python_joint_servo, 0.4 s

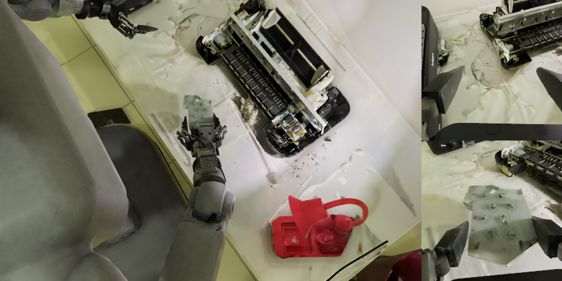R joints -68 60 -14 90 4 -4 -22, 286 69 63, 30 78 -55, 93 -37 -1, 75. L joints 117 -55 -45 -115 -27 4 11, 298 337 185, 79 -21 -58, -26 -96 -2, 88. Camera 168 -204 1103, 10 19 -98, 87 -49 0
right.servo_j([-1.182, 1.055, -0.246, 1.563, 0.068, -0.078, -0.377])
right.gripper.move(0.075)
left.servo_j([2.040, -0.954, -0.784, -2.001, -0.465, 0.069, 0.193])
left.gripper.move(0.088)

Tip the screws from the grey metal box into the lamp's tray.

right.servo_j([-1.412, 0.905, -0.093, 1.654, 0.190, 0.019, -0.237])
right.gripper.move(0.033)
